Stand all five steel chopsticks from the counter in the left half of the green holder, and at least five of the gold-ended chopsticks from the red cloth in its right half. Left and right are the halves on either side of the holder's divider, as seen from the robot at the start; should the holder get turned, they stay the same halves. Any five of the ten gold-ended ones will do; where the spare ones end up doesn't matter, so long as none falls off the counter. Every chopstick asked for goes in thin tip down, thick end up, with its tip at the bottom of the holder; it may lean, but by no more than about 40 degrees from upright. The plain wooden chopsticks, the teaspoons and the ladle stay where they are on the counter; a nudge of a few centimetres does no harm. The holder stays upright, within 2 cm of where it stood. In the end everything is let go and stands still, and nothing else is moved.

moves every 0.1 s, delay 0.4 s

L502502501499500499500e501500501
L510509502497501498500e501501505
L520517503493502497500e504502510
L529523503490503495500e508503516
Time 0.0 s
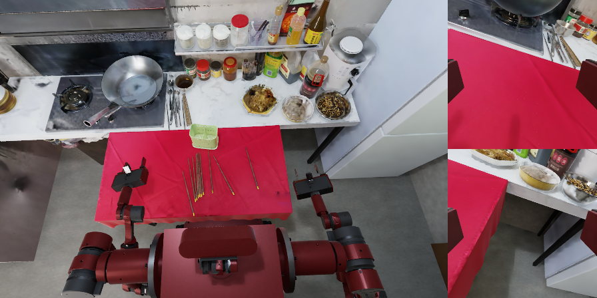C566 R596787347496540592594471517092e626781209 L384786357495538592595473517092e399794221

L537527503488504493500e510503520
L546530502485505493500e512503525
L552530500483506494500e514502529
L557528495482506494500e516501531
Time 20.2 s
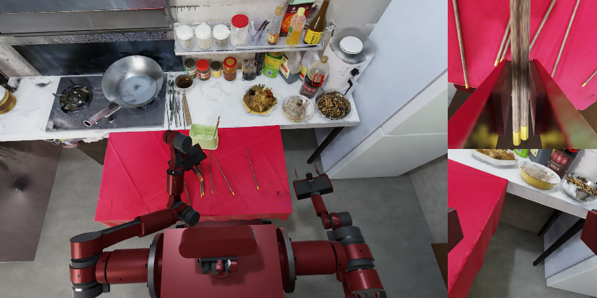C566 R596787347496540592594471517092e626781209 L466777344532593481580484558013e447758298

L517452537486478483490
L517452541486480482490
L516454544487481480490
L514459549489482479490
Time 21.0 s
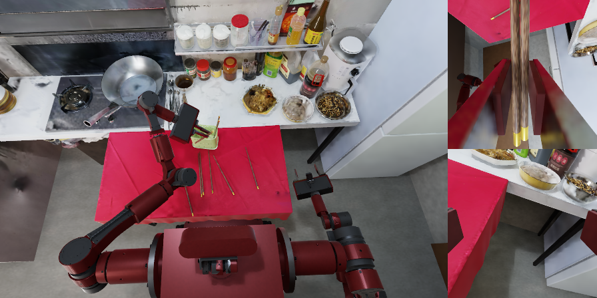C566 R596787347496540592594471517092e626781209 L481738377586550486520493598013e446726318

L502513518499495493490
L503533507499498497490
L503547501500500500490
L503550499e489529493
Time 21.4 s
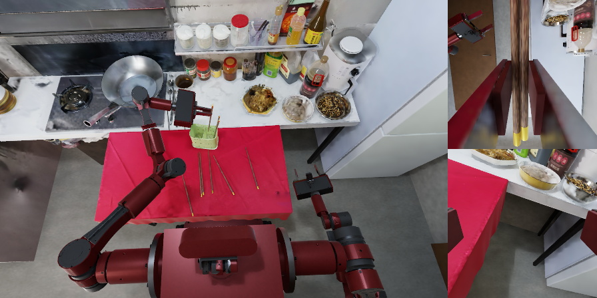C566 R596787347496540592594471517092e626781209 L483730395597525499502497600013e437726323

L502548499500500501490e488528494
L502545499
L502541499
L501530499
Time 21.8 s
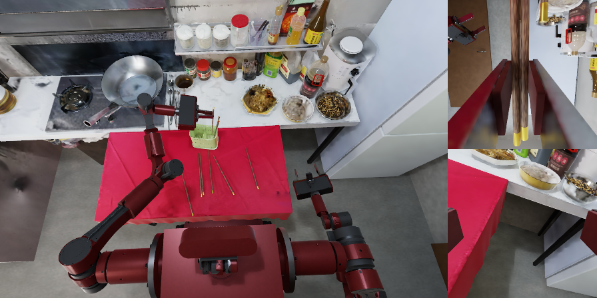C566 R596787347496540592594471517092e626781209 L484747398597523500500497600013e434733322

L500520500
L500510500
L500503500
hold
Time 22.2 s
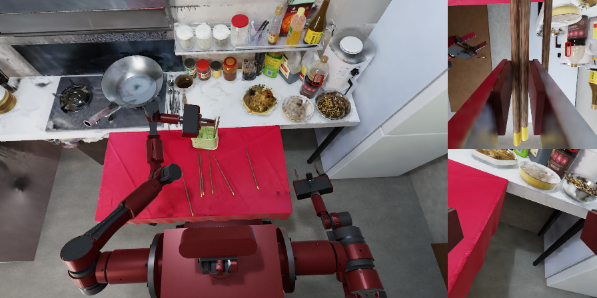C566 R596787347496540592594471517092e626781209 L485764397597523500501498600013e429740320

hold
L500500500500500500514
L500500500500500500512
hold
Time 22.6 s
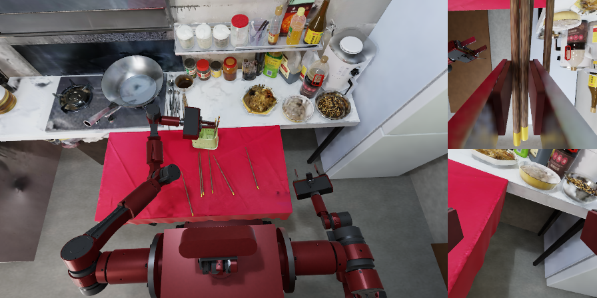C566 R596787347496540592594471517092e626781209 L485766397597523500500498600013e428741320

hold
hold
hold
L494497500
